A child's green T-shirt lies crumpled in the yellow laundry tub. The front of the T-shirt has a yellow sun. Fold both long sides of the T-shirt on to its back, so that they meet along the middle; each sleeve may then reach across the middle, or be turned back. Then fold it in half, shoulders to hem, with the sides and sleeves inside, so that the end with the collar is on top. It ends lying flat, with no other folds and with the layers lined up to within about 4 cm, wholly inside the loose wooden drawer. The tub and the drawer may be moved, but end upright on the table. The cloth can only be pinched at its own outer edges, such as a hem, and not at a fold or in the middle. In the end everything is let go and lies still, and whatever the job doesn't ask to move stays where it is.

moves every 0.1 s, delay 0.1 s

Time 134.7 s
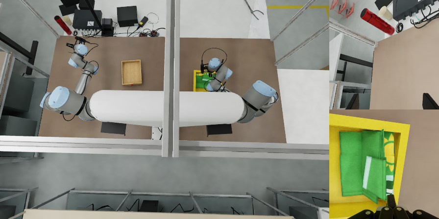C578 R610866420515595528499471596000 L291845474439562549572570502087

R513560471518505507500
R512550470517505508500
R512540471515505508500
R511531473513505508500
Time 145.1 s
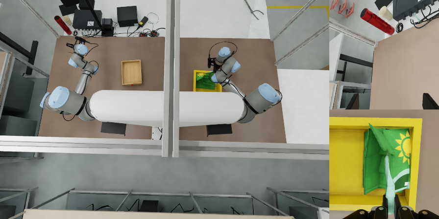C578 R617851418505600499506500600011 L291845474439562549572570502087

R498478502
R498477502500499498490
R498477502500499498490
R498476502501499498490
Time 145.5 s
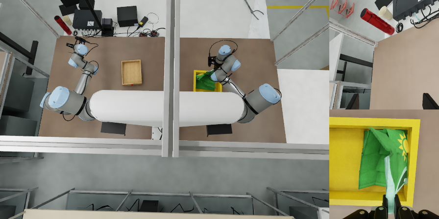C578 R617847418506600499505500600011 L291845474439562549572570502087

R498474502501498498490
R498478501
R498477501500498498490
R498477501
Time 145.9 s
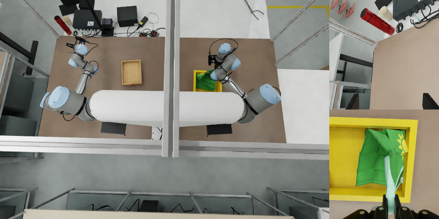C578 R617841418508600500504500600011 L291845474439562549572570502087

R498476502500499498490
R498474502
R498478502500499498490
R498477502500499497490
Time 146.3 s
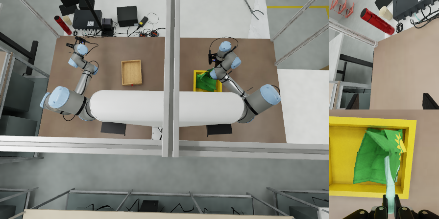C578 R617836419510600499504500600011 L291845474439562549572570502087

R497477502500498497490
R497476502500498497490
R497475502501498496490
R497475502501499496490
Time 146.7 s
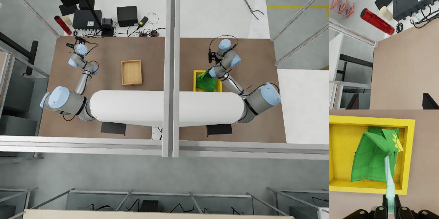C578 R617831419512599499503500600011 L291845474439562549572570502087

R496475503501499496490
R496475503500499496490
R496474503500499496490
R496474503500499496490
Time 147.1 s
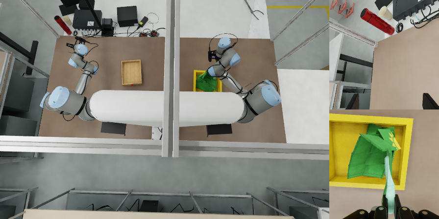C578 R616826420515599500502500600011 L291845474439562549572570502087

R497475503500499497490
R497475503500499497490
R497475503500498497490
R496474502500498496490
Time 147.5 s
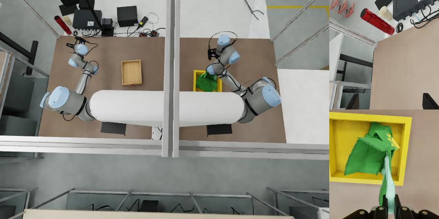C578 R616819420519598499502500600011 L291845474439562549572570502087

R496474502500498496490
R496475502501499496490
R496475502501499496490
R497475503501499496490
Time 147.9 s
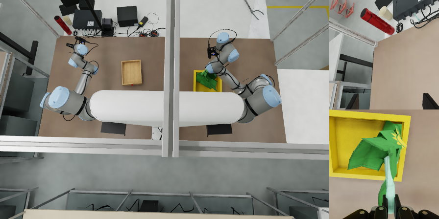C578 R615814421521598500501500600011 L291845474439562549572570502087

R497474503500499496490
R497474503500499496490
R497475503500499496490
R497475503500499496490
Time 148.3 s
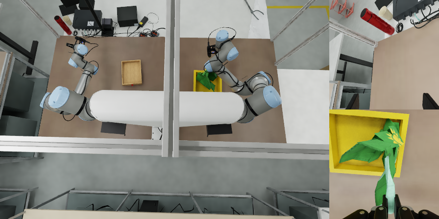C578 R614808422525597500500500600011 L291845474439562549572570502087

R497475503500499496490
R497475503500499496490
R497474503500499496490
R497475503500499497490
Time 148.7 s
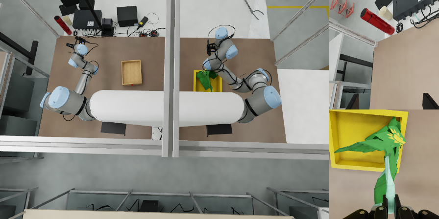C578 R614802422528596500499500600011 L291845474439562549572570502087

R497475503500499497490
R497475503500498497490
R497475503500498496490
R497475502500498496490
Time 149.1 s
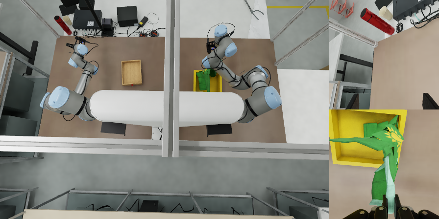C578 R613797423531595500499500600011 L291845474439562549572570502087

R497476502500499496490
R498481502500499497490
R498487501
R499492501
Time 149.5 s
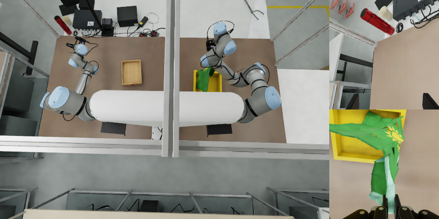C578 R613792423534594501498500600011 L291845474439562549572570502087

R499495500
R499497500
R499498500
hold
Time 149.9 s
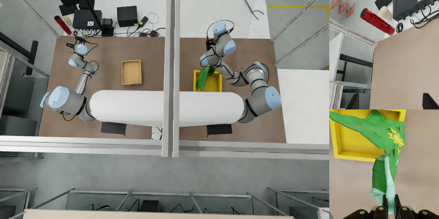C578 R613790423534594501497500600011 L291845474439562549572570502087

hold
hold
hold
hold
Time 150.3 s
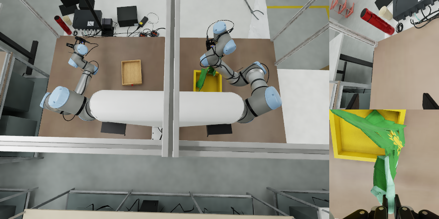C578 R612790423534594501497500600011 L291845474439562549572570502087

hold
hold
hold
hold
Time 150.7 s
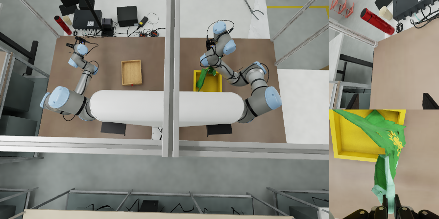C578 R612790423534594501497500600011 L291845474439562549572570502087

hold
hold
hold
hold
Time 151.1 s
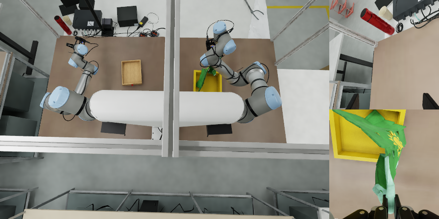C578 R612790423534594501497500600011 L291845474439562549572570502087

hold
hold
hold
hold
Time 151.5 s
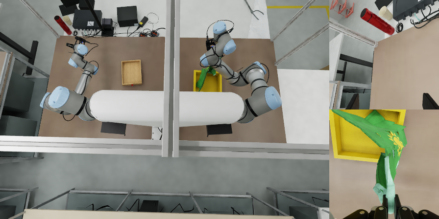C578 R612790423534594501497500600011 L291845474439562549572570502087

hold
hold
hold
hold
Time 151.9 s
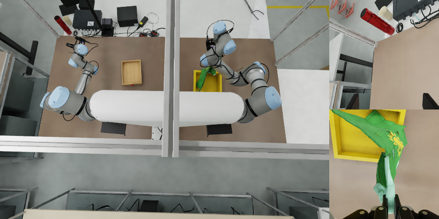C578 R612790423534594501497500600011 L291845474439562549572570502087

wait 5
R499493504500500498490
R495475511501499492490
R489450518501497484490
R482424522501496477490
R478411520501495474490
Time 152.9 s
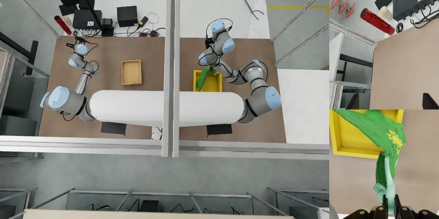C578 R612785426540592502496500600011 L291845474439562549572570502087

R478417515500495477490
R483439509500497484490
R489461504500498490490
R493479502500499495490
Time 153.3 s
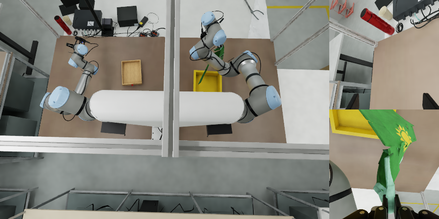C578 R607766430556583504493500600011 L291845474439562549572570502087

R496490501
R498495501
R498498500
hold
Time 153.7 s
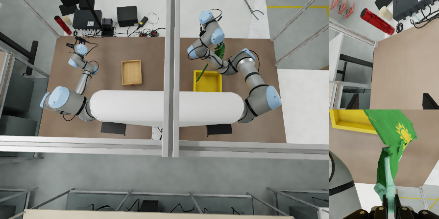C578 R606762430559581505492500600011 L291845474439562549572570502087

hold
hold
R489503506
R460508521500499499490
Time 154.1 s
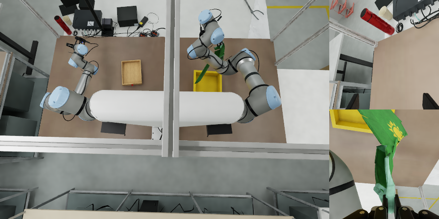C578 R605762430559581505492500600011 L291845474439562549572570502087

R420517537500498498490
R380526548500498497490
R395523540
R379528537500498498490
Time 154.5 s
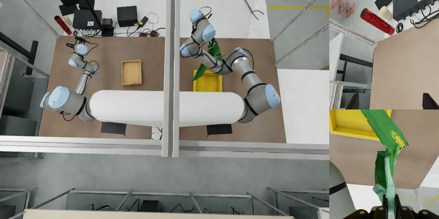C578 R586766438560580505491500600011 L291845474439562549572570502087

R380529529501498498490
R394526521
R422519513
R451512507
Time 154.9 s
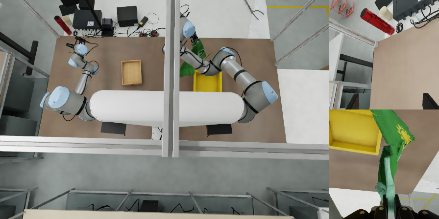C578 R562772444561579506489500599011 L291845474439562549572570502087

R474507503
R488503502
R495502501
R498501501
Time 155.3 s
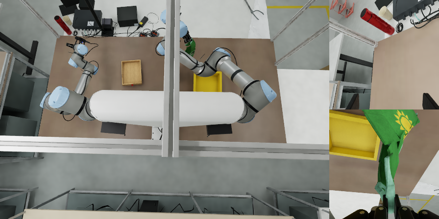C578 R553774445561579507489500599011 L291845474439562549572570502087

hold
hold
hold
hold
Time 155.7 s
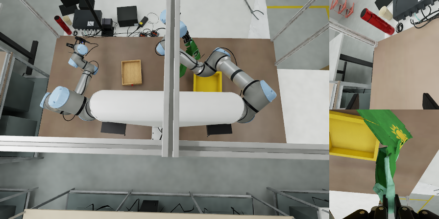C578 R552774445561579507489500599011 L291845474439562549572570502087

hold
hold
hold
hold
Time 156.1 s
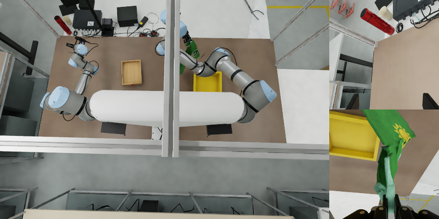C578 R552774445561579507489500599011 L291845474439562549572570502087

hold
hold
hold
hold
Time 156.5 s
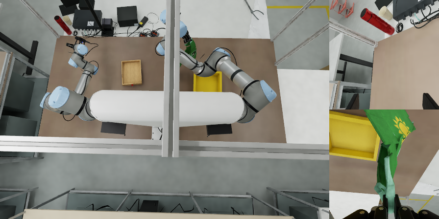C578 R552774445561579507489500599011 L291845474439562549572570502087

hold
hold
hold
hold
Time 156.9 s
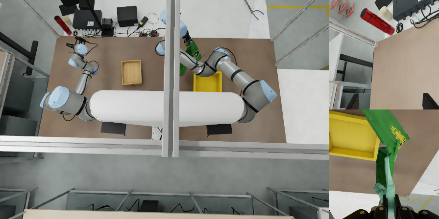C578 R552774445561579507489500599011 L291845474439562549572570502087

hold
hold
hold
hold
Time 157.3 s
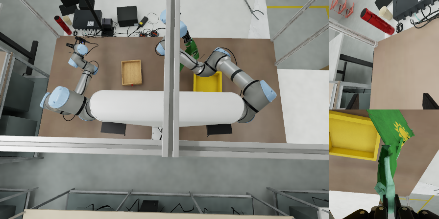C578 R552774445561579507489500599011 L291845474439562549572570502087

hold
hold
hold
hold
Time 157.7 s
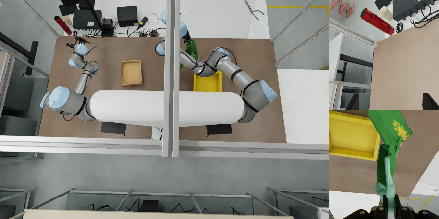C578 R552774445561579507489500599011 L291845474439562549572570502087

hold
hold
hold
hold
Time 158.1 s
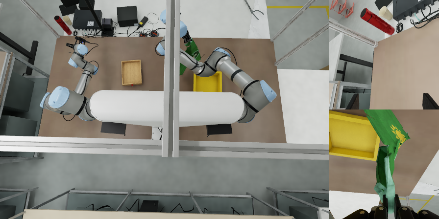C578 R552774445561579507489500599011 L291845474439562549572570502087

hold
hold
hold
hold
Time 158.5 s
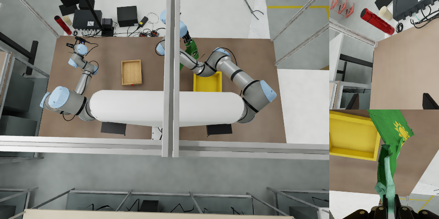C578 R552774445561579507489500599011 L291845474439562549572570502087

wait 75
L516502505500502499500
L561508515502508495500
L631517526503517488500
L624515524503516488500
L601512518502513490500
L652517514502520484500
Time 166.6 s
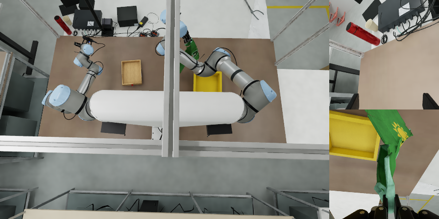C578 R552774445561579507489500599011 L311848479448564556576565496087

L623514509501516487500
L704520497501526478500
L668516493501521482500
L631512491500516486500
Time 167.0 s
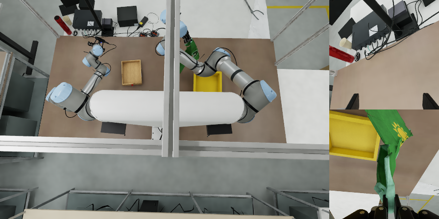C578 R552774445561579507489500599011 L345852483465569564582555485087

L690513467498523478500
L651509470498518482500
L622506474498515485500
L683503441496522477500
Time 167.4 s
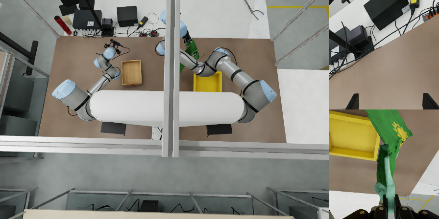C578 R552774445561579507489500599011 L384856479487573567586542471087

L647501449496518481500
L620500456497515485500
L671493418493522476500
L636493431494517481500
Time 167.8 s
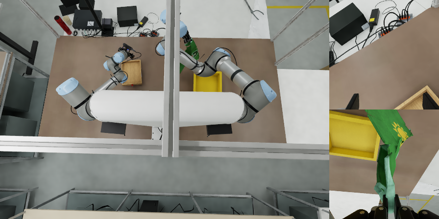C578 R552774445561579507489500599011 L423856468510575566586527456087

L609493442495514484500
L648481404491520476500
L616483421493516481500
L592485435494513485500
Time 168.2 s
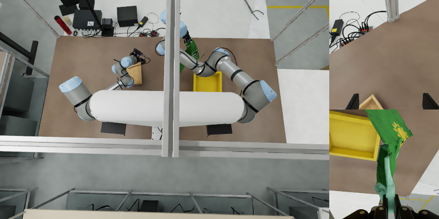C578 R552774445561579507489500599011 L452855453530575560582512444087

L619472401490517479500
L592477421492513483500
L616463389488518478500
L588470412491514482500
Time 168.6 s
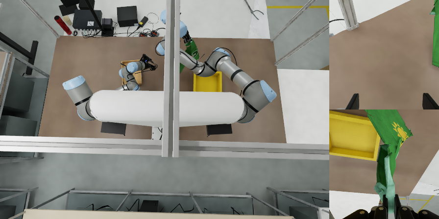C578 R552774445561579507489500599011 L479850433548572550575496434087

L589463402489515481500
L571467416491513484500
L551474437493509488500
L532482459495506492500
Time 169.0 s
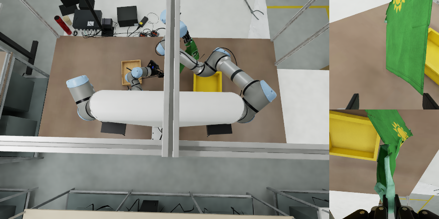C578 R552774445561579507489500599011 L502841410566566536563478426087

L518489477497503496500
L509494488499502498500
L505497494
L503498497
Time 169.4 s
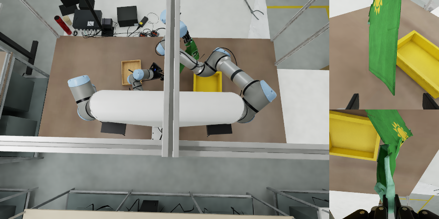C578 R552774445561579507489500599011 L506839404569565533561474425087

L501499498
hold
hold
hold
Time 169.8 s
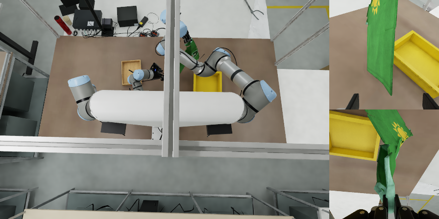C578 R552774445561579507489500599011 L507838404569564533560474424087

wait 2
L504505502500499501460
L508509503501499502460
L512514503502498504460
L515517504502498505490
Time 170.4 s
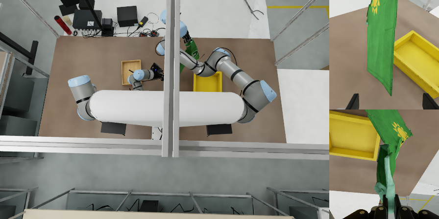C578 R552774445561579507489500599011 L507839404569565533560475424080

L515517503502498505472
L515517503502498505488
L515516503502498504500
L514515503502498504500
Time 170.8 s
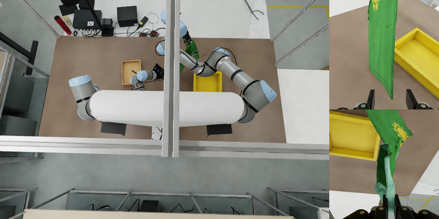C578 R552774445561579507489500599011 L511843405565567536563479425045

L514514503502499504500
L513513503502499504500
L512512502502499503500
L510511502501499503500
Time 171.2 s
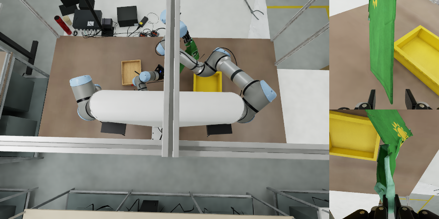C578 R552774445561579507489500599011 L514846406563568537564482425045

L508509502
L507509502
L507508503
L506508503
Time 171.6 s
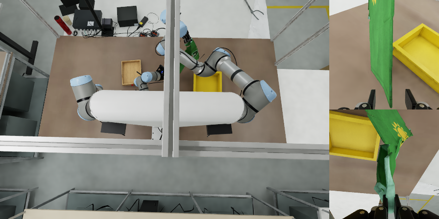C578 R552774445561579507489500599011 L516848406562569538565483426045

L506507503
L506506503
L505505503
L505505503
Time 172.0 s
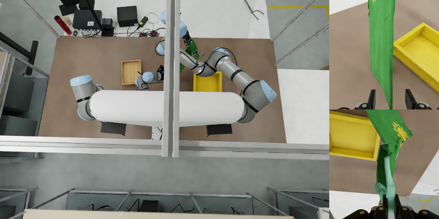C578 R552774445561579507489500599011 L517850407561569538565483426045

L504504502
L504504502
L504504502
L504504502
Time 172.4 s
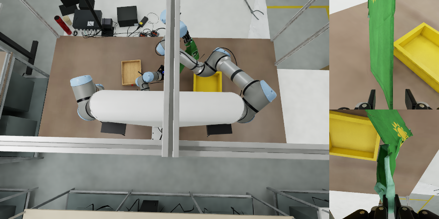C578 R552774445561579507489500599011 L518851407561569538565483426045

L504504502
L503503502
L503503502
L503503502
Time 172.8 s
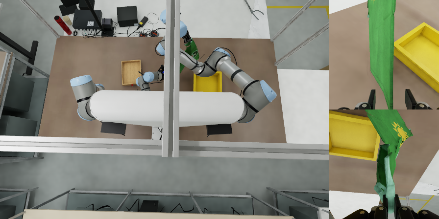C578 R552774445561579507489500599011 L519852408561569538565483426045

L503503502
L503503502
L504503502
L503503502
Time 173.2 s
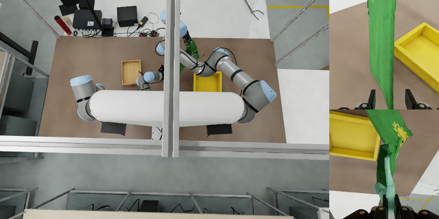C578 R552774445561579507489500599011 L519852408561569538565483426045

L503502501
L502502501
L501501501501500500460
L501501500501500500460
